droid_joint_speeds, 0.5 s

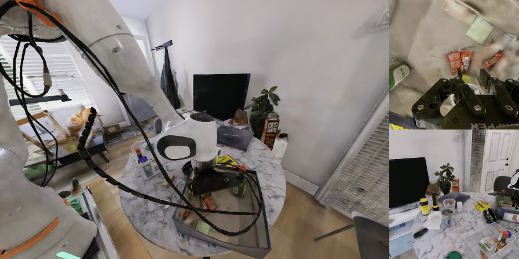R joints -5 18 -24 -143 20 158 -98, 389 -249 102, -2 -1 -100, -77 63 1, 39. Camera 156 -430 567, 66 59 -47, 63 -77 -8

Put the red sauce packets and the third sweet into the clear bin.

[-0.11, 0.10, 0.11, 0.04, 0.10, 0.07, -0.15, 0.55]
